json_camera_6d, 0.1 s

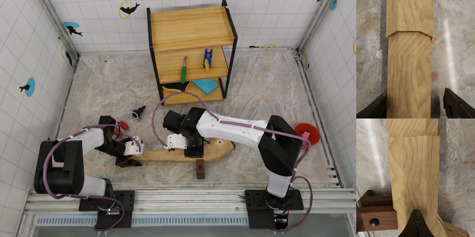R 59 123 924, 6 46 88, 4 -89 46, 0. L -153 159 984, 66 40 63, -3 86 -52, 53. Camera 951, -4 -49 -87
{"right": {"position": [0.059, 0.123, 0.924], "rotation": [-0.997, -0.007, 0.072, 0.040, -0.887, 0.460], "gripper": 0.000}, "left": {"position": [-0.153, 0.159, 0.984], "rotation": [0.751, -0.325, -0.575, -0.025, 0.855, -0.517], "gripper": 0.053}}

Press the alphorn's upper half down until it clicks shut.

{"right": {"position": [0.067, 0.130, 0.932], "rotation": [-0.996, 0.004, 0.092, 0.040, -0.881, 0.472], "gripper": 0.000}, "left": {"position": [-0.165, 0.151, 0.971], "rotation": [0.752, -0.306, -0.584, -0.039, 0.864, -0.502], "gripper": 0.055}}
